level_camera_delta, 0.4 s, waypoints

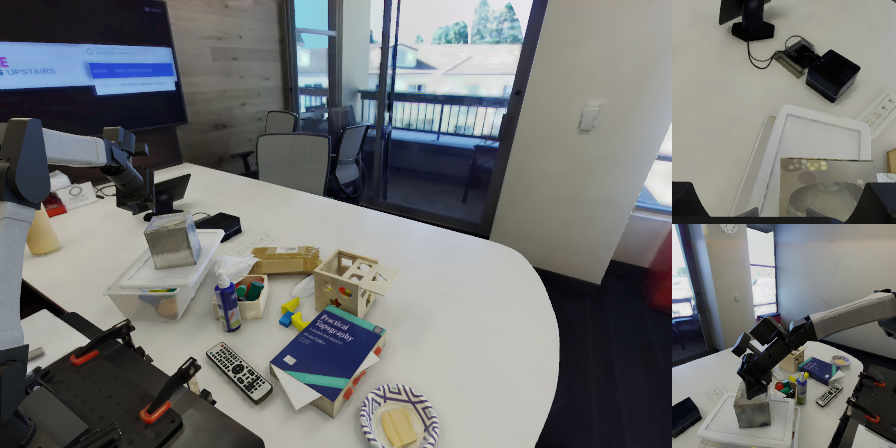R -540 367 836, -19 67 71, 96 -1 27, 40. Camera 654, 0 44 90, 100 0 0

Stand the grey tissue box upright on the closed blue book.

R498544506495502501499
